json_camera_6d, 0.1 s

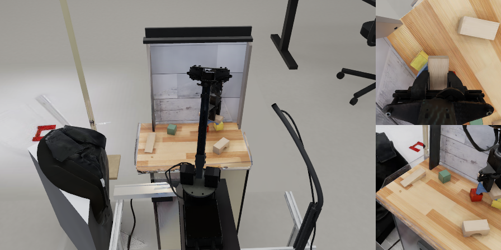R 96 -37 1195, 0 78 62, -52 53 -67, 28. Camera 808, 0 -78 -63
{"arm": {"position": [0.096, -0.037, 1.195], "rotation": [0.853, 0.325, -0.409, -0.522, 0.529, -0.669], "gripper": 0.028}}

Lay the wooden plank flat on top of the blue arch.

{"arm": {"position": [0.096, -0.032, 1.200], "rotation": [0.853, 0.325, -0.409, -0.523, 0.525, -0.672], "gripper": 0.017}}
